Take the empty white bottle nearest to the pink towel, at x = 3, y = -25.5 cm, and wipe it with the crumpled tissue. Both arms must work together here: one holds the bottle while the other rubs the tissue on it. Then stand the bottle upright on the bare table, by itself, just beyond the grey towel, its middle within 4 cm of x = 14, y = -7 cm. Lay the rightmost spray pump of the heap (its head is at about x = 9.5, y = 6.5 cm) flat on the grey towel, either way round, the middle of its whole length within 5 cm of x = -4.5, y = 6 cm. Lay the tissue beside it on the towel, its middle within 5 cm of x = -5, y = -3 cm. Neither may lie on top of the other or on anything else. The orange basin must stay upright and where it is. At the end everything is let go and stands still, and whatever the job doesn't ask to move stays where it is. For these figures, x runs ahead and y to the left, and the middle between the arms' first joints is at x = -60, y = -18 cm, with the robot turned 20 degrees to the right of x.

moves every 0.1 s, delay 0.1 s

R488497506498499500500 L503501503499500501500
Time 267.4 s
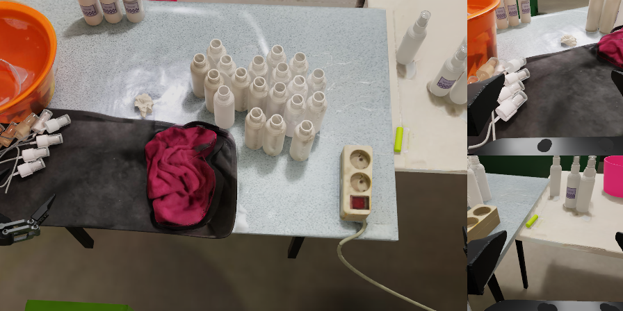C567 R610731318484528595599500517099e607743165 L419737339546527584588500452099e416751200

R475494513497497499500 L506502507497500501500
R465489517498495499492e536492520 L509501509497500502500
R465490517497495499491e547482520 L509501509497500503500e482485499
R464493516496495498493 L510502509497500502500e479481498
R476494511498496498500 L507503504497501502500
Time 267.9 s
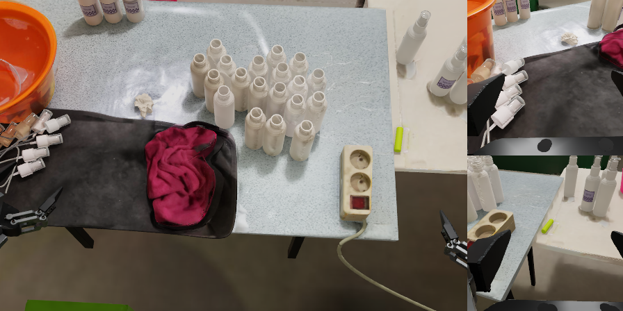C567 R598728325480533592598500521091e620739173 L421738343545532584588500453099e411748201

R476495510497496499495e539474520 L508504505497501502493
R472494514496497499495e549465530 L509503510496500502493
R466492516496495498500 L512503512495500503494e478480507
R476495510498496499500 L508501508497500502500e477476499
R478495511498497498494e528473531 L509504506497501502500
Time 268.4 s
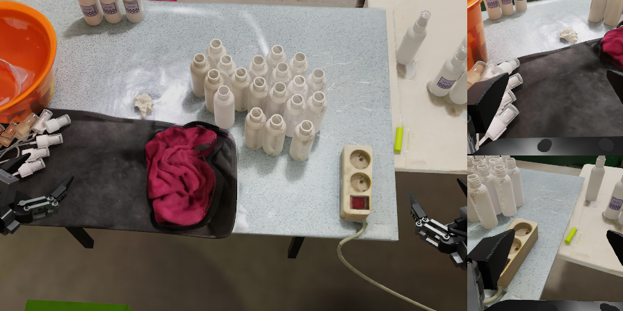C567 R585724331475539589596500527086e640727188 L425739347544538581588500452092e403741204

R472495514497497499494e534463544 L510505509496500502500
R468492516497496498500 L512503512495500503500e479478513
R479497511497497499500 L509501508497500502500e479474505
R478496511497497498495e512482537 L508504507497501503494
R472496514496497498495e509487548 L510506509496500503494
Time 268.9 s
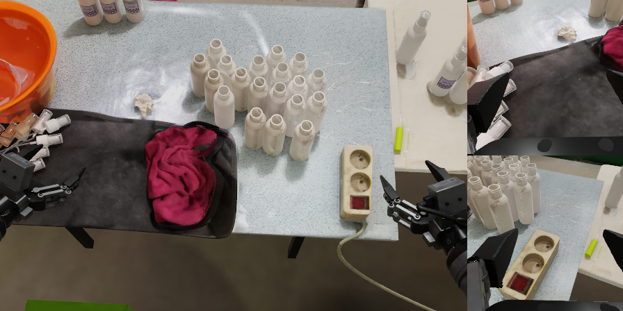C567 R573722337471543585595500532080e650717207 L430741351543545579588500452091e394731207

R468494516497496498500 L511503512495500503495
R477497511498496499500 L508502507497500502500e481470509
R478499510498497499494e502486534 L506504507497500502500
R472500513496497499494e500483543 L509506509495500502500
R466498515496496498500 L511503512495500503500e483467523
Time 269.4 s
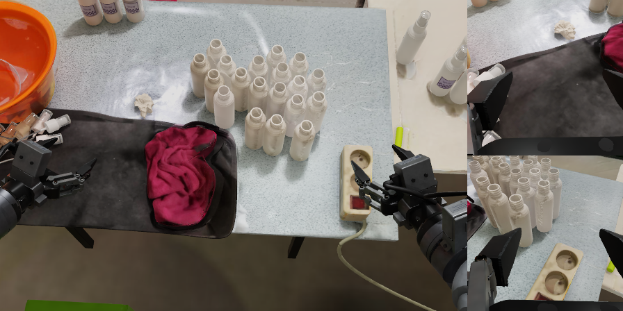C567 R559720343467549581593500537073e652712228 L435742356541551575588500452086e387720213

R479498510498497498500 L506502508497500503500e487470514
R478500510499502499495 L506505507497500503494
R473502512499507500500e479507549 L508506510495500502494
R461502511499507501500e471507558 L510503512495500503495e488455526
R476501508500504500500 L504502508497500502500e491462517
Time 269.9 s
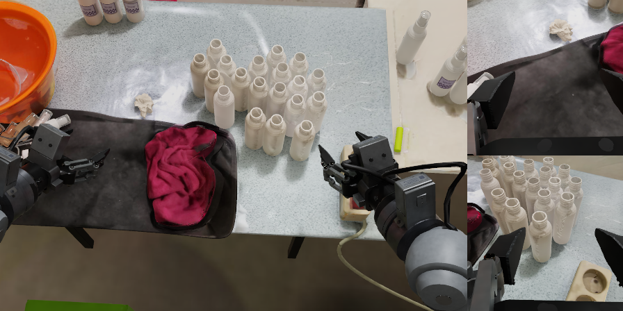C567 R546719349471551581594501533066e645712251 L440743361539558571588500452081e381705223

R475503507500504500500 L506504507497500503500
R473504511500509499500e468499546 L508506510496499503500
R461506510499508500500e460495554 L510503513496500503500
R476504507500505499500 L504503508497500502500
R478506507500505500492 L503503508497500503494
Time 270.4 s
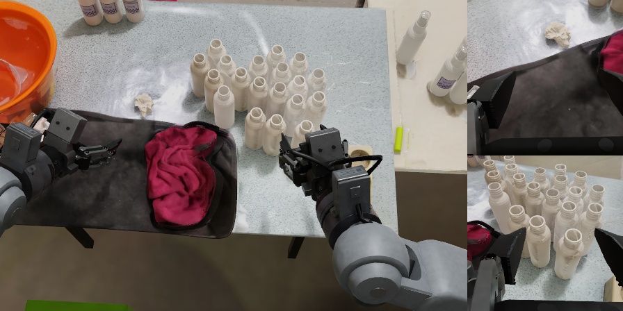C567 R531721353481551584598501522066e630712273 L444744365537564567588500452080e379684235

R473506510500509500492e463492536 L508506510495499503494
R463508509499509500494e457473545 L510504513495500503495
R478505507500505498500 L504504508497500502500
R480506508500506498495 L504503509498500502500
R474508510500509500495e463403537 L508503511496499503500
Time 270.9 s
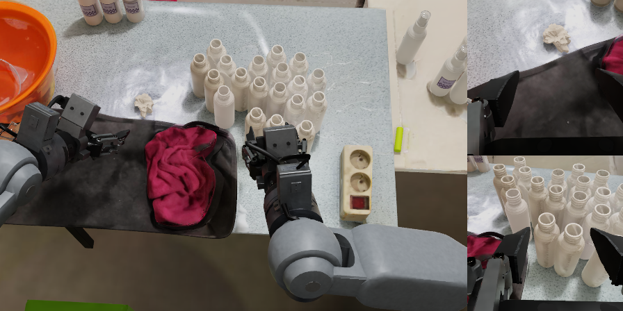C567 R518724356491552585600502510058e613704288 L448746370534570563588500452074e382668247

R471502513502508497500 L510502513496500503500e519463530
R484503511502506496500 L505502509497500502500e515472521
R486503509501506498500e465461510 L502503507498499502493
R486503508500506499500e465465507 L504501507498499502493
R485500508501504499500 L505501507498500502495
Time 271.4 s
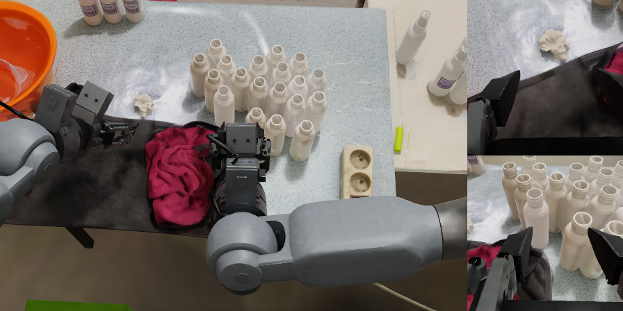C567 R507727359501553585600501499054e596674299 L451748373532574559588500453073e388657257

R490501507501504499500 L503501506e512483512
R492503505500504500500e477482501 L502502504498500501500e512483510
R493501504501503500500e480481500 L501501503
R495499505 L500500504
R495501503500502499500 L501502503
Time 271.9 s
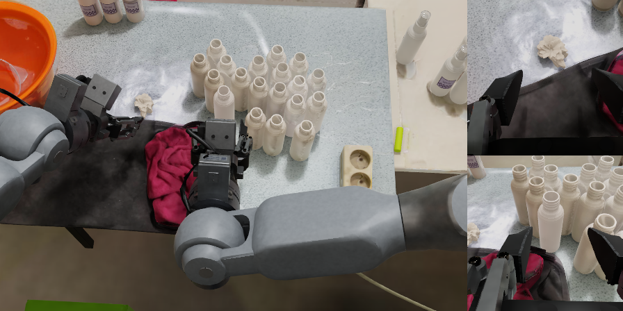C567 R500727362506552585600501492054e583664301 L454748376530576557588501452068e393650263

R495501503e484486499 L503500503499500501500e510488507
R494501503500502500500e484487499 L503500503e512486508
R497498504 L501499503
hold
Re500506501
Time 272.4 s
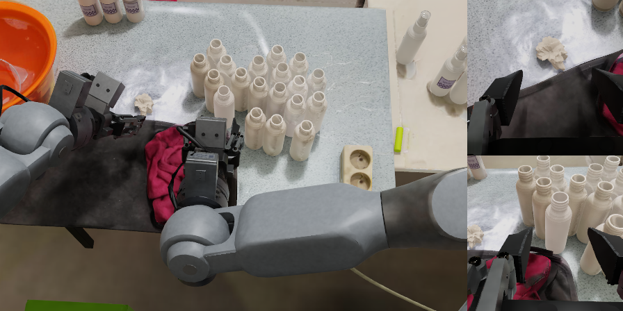C567 R498728362508552585600500490054e577661301 L454748377529577556588501452068e396647265

Re500506501
hold
hold
hold
R502508512500501500493 L503509507
R504517522500501500493 L506518513
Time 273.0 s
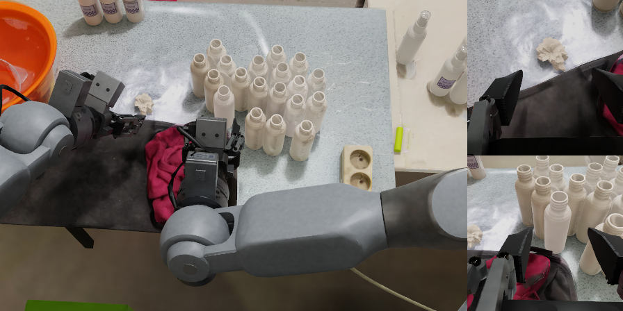C567 R498728363508552585599501490053e578663301 L455749378529577556588501452068e397647266

R506523528500501500492 L508523515499500500500
R507524529500501499495 L507523516
R506517522 L505516513
R504513517 L503512509
R501511515 L504509508
